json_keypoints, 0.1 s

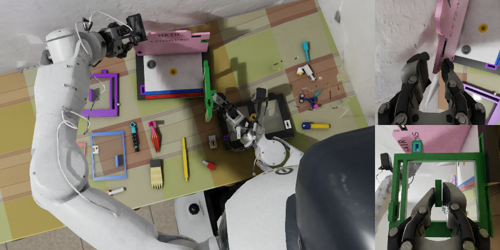R 365 53 101, 88 48 0, 1 0 -100, 11. L 579 252 197, 29 -57 -77, -94 -3 -33, 18. Camera 209 171 1185, 8 -1 -100, -25 -97 -1
{"right": {"points": [259.5, -5.4, 100.9, 364.5, 52.5, 116.8, 364.7, 52.5, 86.0]}, "left": {"points": [544.2, 320.3, 289.9, 560.5, 251.2, 191.2, 596.7, 252.5, 203.8]}}

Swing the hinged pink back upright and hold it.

{"right": {"points": [261.3, -5.8, 99.9, 366.4, 52.0, 110.4, 366.5, 52.0, 90.4]}, "left": {"points": [544.2, 320.2, 290.0, 560.8, 251.3, 191.3, 596.4, 252.6, 203.6]}}
